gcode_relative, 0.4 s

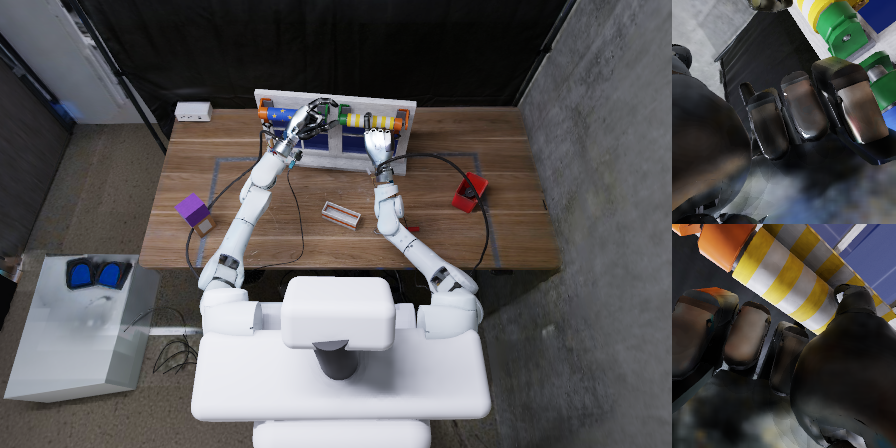R 716 -86 295, 97 4 -25, -25 2 -97, 40, tips -25 -137 245, -24 -189 246, -5 -142 145, 20 -138 143, 37 -147 131. L 658 25 395, 2 -99 13, 100 2 1, 51, tips -47 136 233, -47 198 231, -20 155 132, 0 156 130, 15 166 116. Camera -180 -10 1308, 46 2 -89, 2 -100 -2

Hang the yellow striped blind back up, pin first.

T1 G91 G1 X0.2 Y-4.0 Z0.4 A0.0 B-0.5 C0.0 S14.9
T2 G91 G1 X0.0 Y0.0 Z0.0 A0.0 B0.0 C0.0 S54.1
